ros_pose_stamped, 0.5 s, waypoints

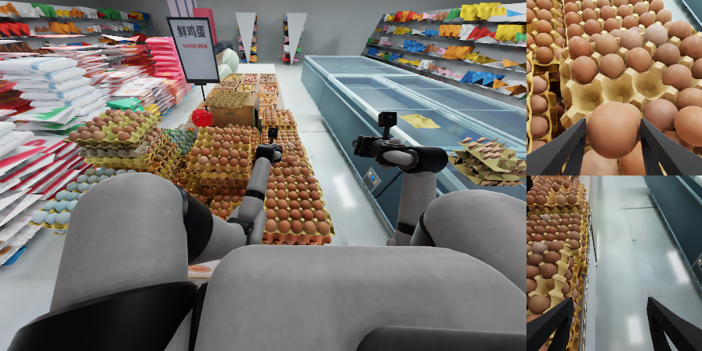R 546 -319 421, 91 -7 -41, -8 -100 0, 60. L 677 14 279, 81 -18 -56, -21 -98 0, 44. Base. Camera 62 62 738, 70 0 -72, 1 -100 1
right_pose: {position: {x: 0.5464, y: -0.3186, z: 0.4205}, orientation: {x: 0.839, y: -0.033, z: 0.542, w: 0.020}}
right_gripper: {position: 0.0597}
left_pose: {position: {x: 0.6771, y: 0.0143, z: 0.2791}, orientation: {x: 0.879, y: -0.096, z: 0.465, w: 0.050}}
left_gripper: {position: 0.0437}
base: {forward: 0.0000, left: 0.0000, turn_left: 0.000}

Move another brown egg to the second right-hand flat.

right_pose: {position: {x: 0.5464, y: -0.3186, z: 0.4206}, orientation: {x: 0.839, y: -0.033, z: 0.542, w: 0.020}}
left_pose: {position: {x: 0.6746, y: 0.0138, z: 0.2483}, orientation: {x: 0.881, y: -0.094, z: 0.462, w: 0.053}}
left_gripper: {position: 0.0399}
